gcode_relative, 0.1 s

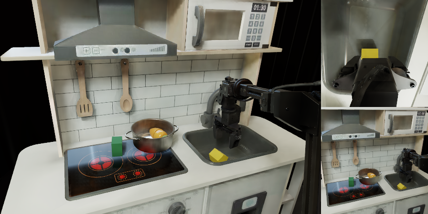R 340 -127 85, -3 -6 -100, -100 -7 3, 50. Camera -99 289 416, 83 -40 -38, -42 -91 3

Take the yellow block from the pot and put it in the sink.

G91 G1 X-11.5 Y0.5 Z15.7 A0.0 B0.0 C0.0 S51.0
